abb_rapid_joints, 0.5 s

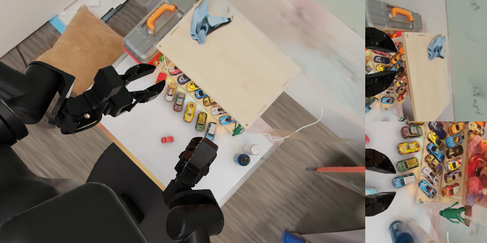R joints 6 -20 53 -100 -41 28 -48, 266 -2 66, 56 13 -82, 22 -97 0, 37. L joints 18 76 -54 -135 46 -15 54, 278 219 268, 83 -11 -55, -12 -99 2, 36. Camera 208 26 1097, 6 7 -100, 74 -67 -1
T_ROB_R: MoveAbsJ [5.8,-19.9,53.4,-99.9,-41.5,27.5,-47.6], vmax, fine, tool0;
T_ROB_R: g_MoveTo 36.5;
T_ROB_L: MoveAbsJ [18.2,76.3,-54.1,-134.8,46.2,-15.3,54.1], vmax, fine, tool0;
T_ROB_L: g_MoveTo 36.4;

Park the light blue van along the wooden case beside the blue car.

T_ROB_R: MoveAbsJ [10.0,-20.6,51.4,-101.0,-42.4,24.8,-50.3], vmax, fine, tool0;
T_ROB_R: g_MoveTo 37.7;
T_ROB_L: g_MoveTo 37.0;
